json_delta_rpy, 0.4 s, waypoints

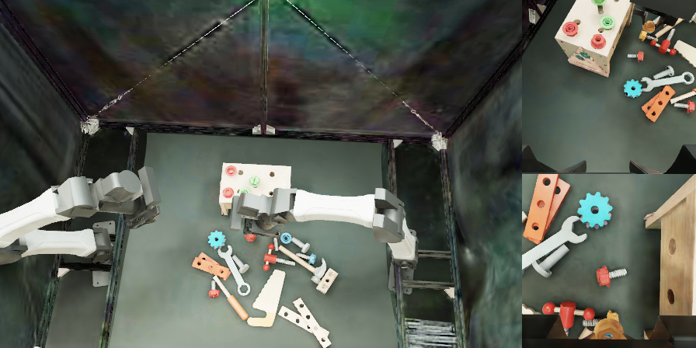R 61 -52 93, 1 28 -96, 100 -5 0, 28. L 65 274 224, 19 -55 -81, -94 -34 0, 48. Camera -274 -38 1347, 38 1 -93, 2 -100 0

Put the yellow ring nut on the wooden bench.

{"right": {"position": {"x": 55.2, "y": -17.3, "z": 77.8}, "rotation": {"roll": -0.3, "pitch": -0.4, "yaw": -4.3}, "grip": 0.00}, "left": {"position": {"x": 0.0, "y": 0.0, "z": -0.2}, "rotation": {"roll": -0.1, "pitch": 0.0, "yaw": 0.0}, "grip": 0.66}}
